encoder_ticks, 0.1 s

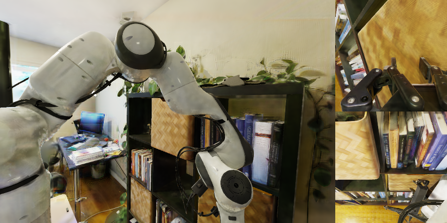R joints -22 38 -12 -116 101 135 -16, 582 -251 230, 67 32 -67, 74 -33 58, 44. Camera 16 -450 653, 72 69 -7, 69 -73 2
1799,2485,1917,731,3192,3585,1862,44

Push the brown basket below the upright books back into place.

1797,2484,1915,729,3188,3581,1861,45
